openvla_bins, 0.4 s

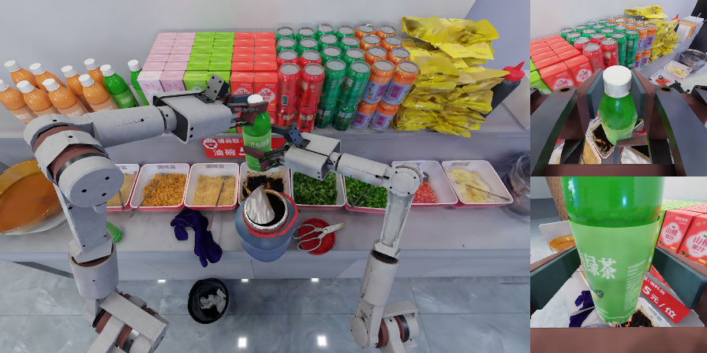R -22 -91 562, -79 -32 52, 57 -69 45, 78. L -20 -144 472, 60 -33 73, 75 55 -37, 28. Base. Camera 882, -1 -54 -84

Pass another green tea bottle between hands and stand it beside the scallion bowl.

123 126 130 128 128 128 243 128 128 128 128 128 128 0 128 128 128
